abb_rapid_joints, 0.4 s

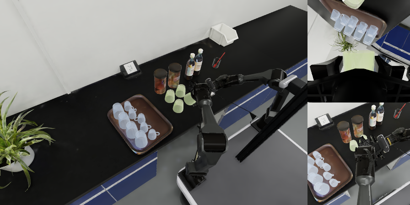R joints 30 105 -65 -82 -46 32, 325 71 201, 19 93 -32, -90 4 -44, 70. L joints -33 84 -73 -8 52 68, 303 70 245, 40 -39 -83, 89 -4 45, 62. Camera -121 618 1002, 53 -33 -78, -53 -85 0
T_ROB_R: MoveAbsJ [30.3,104.8,-65.1,-81.9,-46.3,32.4], vmax, fine, tool0;
T_ROB_R: g_MoveTo 70.2;
T_ROB_L: MoveAbsJ [-32.6,84.1,-73.4,-8.2,51.7,67.7], vmax, fine, tool0;
T_ROB_L: g_MoveTo 62.0;

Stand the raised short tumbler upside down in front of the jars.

T_ROB_R: MoveAbsJ [28.9,103.6,-60.8,-78.7,-46.3,30.9], vmax, fine, tool0;
T_ROB_R: g_MoveTo 30.3;
T_ROB_L: MoveAbsJ [-31.7,82.1,-72.3,-8.9,51.6,68.2], vmax, fine, tool0;
T_ROB_L: g_MoveTo 83.2;
